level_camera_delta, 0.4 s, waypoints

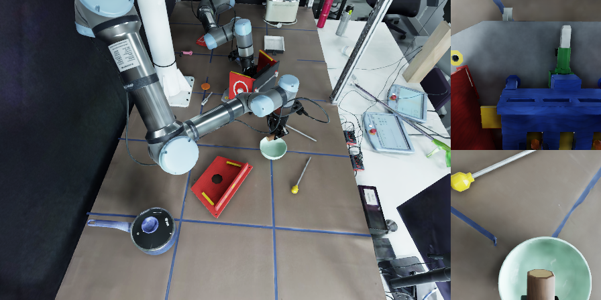R 241 896 706, 0 100 -1, 50 -1 -87, 26. L 145 884 1059, 19 97 -17, 65 0 76, 19. Camera 1024, 1 82 57, 100 -1 0

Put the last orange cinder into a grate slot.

R478448547498525496474 L489433515503504501499
